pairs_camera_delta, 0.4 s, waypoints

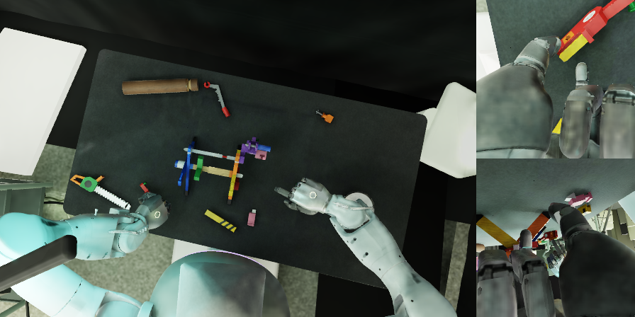R 147 120 1201, -48 -1 88, 55 77 31, 36, tips -52 -73 200, -48 -118 200, -27 -79 96, -7 -82 91, 12 -87 82. L -278 157 1230, -32 -20 93, 80 -58 15, 33, tips -52 74 195, -52 118 196, -26 78 96, -7 82 92, 11 86 82. Camera 1287, 0 -4 -100

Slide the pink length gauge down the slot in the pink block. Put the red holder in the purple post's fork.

R: position x=-57 y=+43 z=+21 rotation rx=-3.7 ry=+10.3 rz=-25.4 grip=+2 thumb thumb_x=+0 thumb_y=+0 thumb_z=+0 index index_x=+0 index_y=+0 index_z=+0 ring ring_x=+0 ring_y=+0 ring_z=+0 | L: position x=+0 y=+0 z=+0 rotation rx=+0.0 ry=+0.0 rz=+0.0 grip=-1 thumb thumb_x=+0 thumb_y=+0 thumb_z=+0 index index_x=+0 index_y=+0 index_z=+0 middle middle_x=+0 middle_y=+0 middle_z=+0 ring ring_x=+0 ring_y=+0 ring_z=+0
